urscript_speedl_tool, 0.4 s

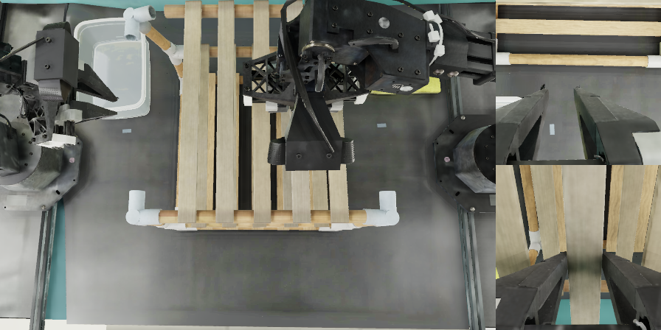R 61 526 195, 1 100 2, -100 1 0, 23. L -225 554 207, 58 81 5, 2 4 -100, 18. Camera 811, -2 98 20, 100 2 0

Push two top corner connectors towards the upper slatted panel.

speedl(in_tool([0.000, 0.000, 0.000, 0.00, 0.00, 0.00]), a=5) # right
rq_move(255) # right
speedl(in_tool([-0.012, -0.117, 0.003, 0.03, 0.01, 0.00]), a=5) # left
rq_move(199) # left
